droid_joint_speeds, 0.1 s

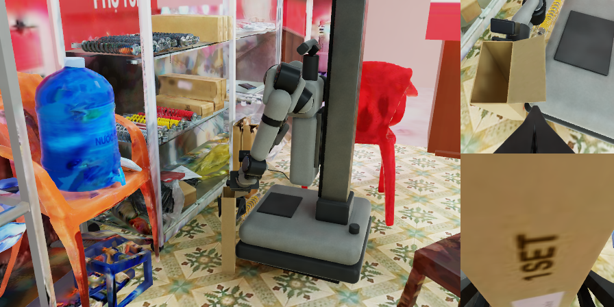R joints -21 10 -83 -60 16 -27 -25, 238 202 224, -15 95 -28, 99 16 0, 70. L joints -39 112 -94 -113 20 -44 -27, 144 276 397, 25 -72 -65, -94 -33 1, 0. Camera -362 1679 1071, 35 -87 -34, -93 -37 0

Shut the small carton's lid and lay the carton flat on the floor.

[-0.01, 0.02, -0.01, -0.03, 0.01, 0.02, 0.02, 0.30, 0.00, 0.00, 0.00, 0.00, 0.00, 0.00, 0.00, 1.00]
